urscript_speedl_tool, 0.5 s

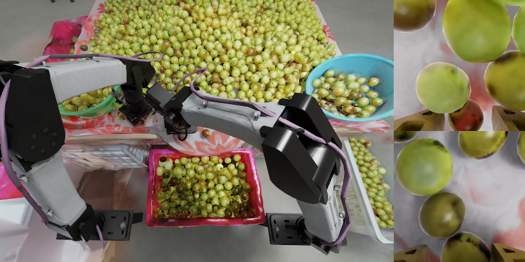R -66 539 263, -9 96 28, 99 6 12, 41. L -224 547 300, -17 98 -7, 62 17 76, 31. Camera 940, -1 91 42, 100 2 0

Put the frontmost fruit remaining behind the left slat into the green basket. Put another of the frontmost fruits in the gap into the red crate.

speedl(in_tool([-0.001, 0.000, -0.003, 0.00, -0.01, 0.00]), a=5) # right
rq_move(176) # right
speedl(in_tool([-0.001, -0.001, 0.002, 0.01, 0.01, 0.00]), a=5) # left
rq_move(202) # left
